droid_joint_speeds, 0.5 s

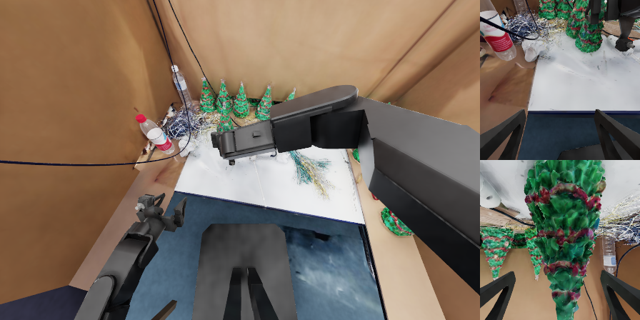R joints -66 -3 111 -76 40 64 40, 617 74 122, 85 10 -52, -11 99 1, 99. L joints -44 -13 9 123 15 -9 -19, 330 251 128, 87 -15 -47, -16 -99 0, 77. Torso joints 27. Base. Camera 217 27 589, 50 0 -87, 0 -100 0

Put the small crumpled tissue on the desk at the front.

[0.15, 0.31, -0.64, -0.45, -0.47, 0.37, 0.38, 0.08, 0.00, 0.00, 0.00, 0.00, 0.00, 0.00, 0.00, 0.22, 0.000, 0.000, 0.000, 0.000]
